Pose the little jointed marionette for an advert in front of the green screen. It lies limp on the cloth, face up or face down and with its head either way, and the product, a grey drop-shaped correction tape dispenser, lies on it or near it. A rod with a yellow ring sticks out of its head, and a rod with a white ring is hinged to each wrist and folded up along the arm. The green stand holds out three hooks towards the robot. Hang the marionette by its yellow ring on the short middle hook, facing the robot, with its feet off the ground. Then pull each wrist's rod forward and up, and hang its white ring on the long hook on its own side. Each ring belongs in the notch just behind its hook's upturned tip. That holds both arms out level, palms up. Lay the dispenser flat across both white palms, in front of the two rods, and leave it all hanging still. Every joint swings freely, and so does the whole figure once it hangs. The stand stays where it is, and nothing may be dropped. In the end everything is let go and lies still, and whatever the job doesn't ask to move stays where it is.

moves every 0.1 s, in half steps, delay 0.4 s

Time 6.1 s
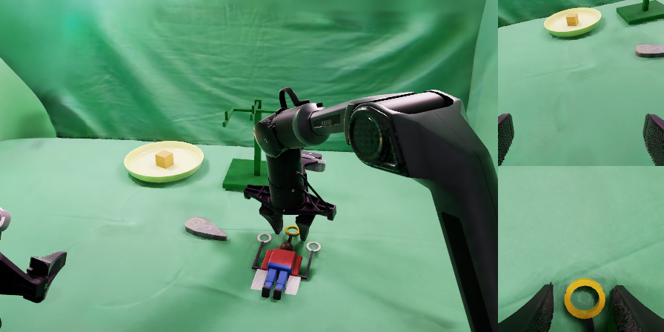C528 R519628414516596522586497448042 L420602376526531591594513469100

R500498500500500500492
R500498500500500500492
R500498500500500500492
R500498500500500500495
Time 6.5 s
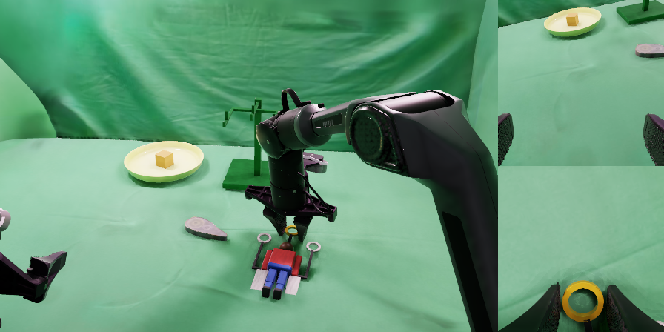C528 R519629414516596522585498448031 L420602376526531591594513469100

R500498500500500500495
R500498500500500500506
hold
hold
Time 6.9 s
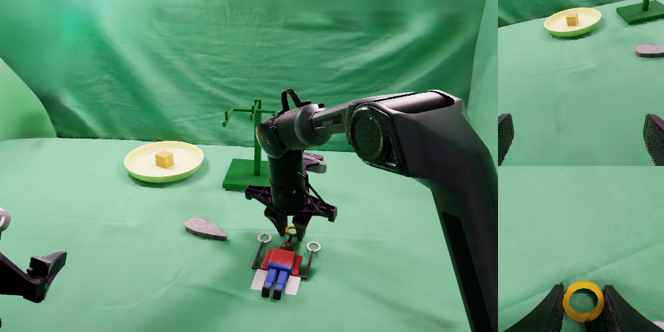C528 R519629414516596522585498448028 L420602376526531591594513469100

hold
R498480488
R496460474
R490440461509492503500
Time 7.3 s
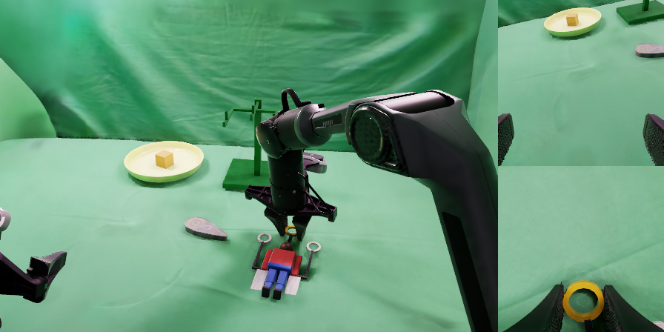C528 R519629414516596522585498448028 L420602376526531591594513469100

R484432454515484504500
R476430449526474508500
R472430454534468509500
R473428458538466512500
R473428460538464512500
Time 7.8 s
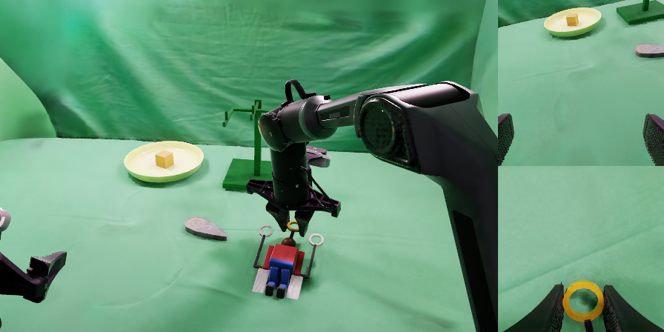C528 R520623410515596524586500449028 L420602376526531591594513469100

R473428460539464514500
R471430460541464514500
R471430458541464516500
R469430458541466516500
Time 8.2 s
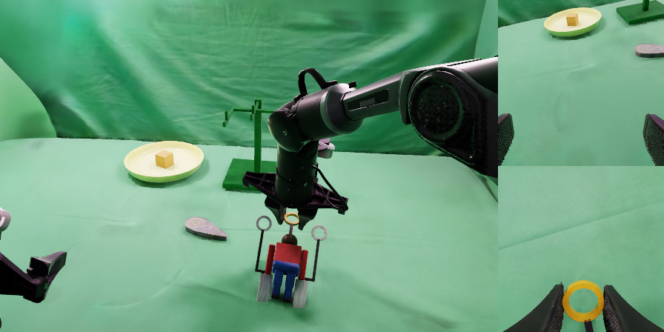C528 R517613402505592540592512462028 L420602376526531591594513469100

R469430458541466518500 L523470490494514501492
R469428458541466518500 L545440480486528504492
R472432462537468518500 L559426476485534505488
R472438464535472517500 L565428473483536505492
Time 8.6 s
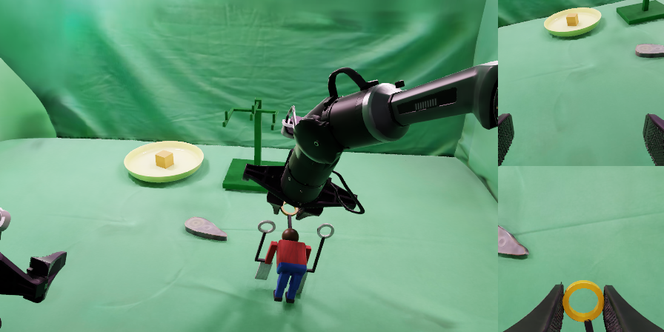C528 R514602395489582557595525482028 L420602376526531591594513469100

R475448470531476513500 L557444477485532505495
R472444464531474515500 L563444474486536504492
R471436458535472519500 L570438472486540502492
R468428452540468520500 L578434469486544502490
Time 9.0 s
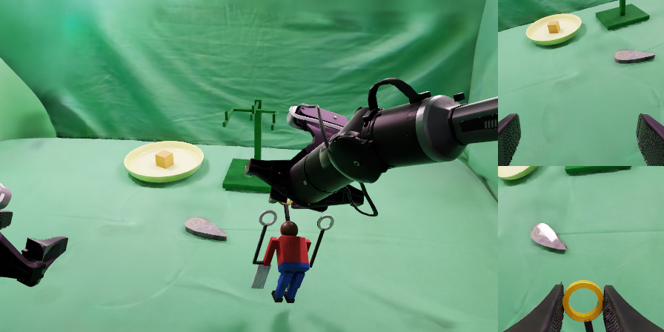C528 R510593389472568568593536502028 L425593374536536586589513457087

R468426451542468522500 L582434468488546500493
R467424449542468520500 L582440468490548500491
R467422447542468520500 L580446469490548500494
R469422444542468520500 L578450471489548498492
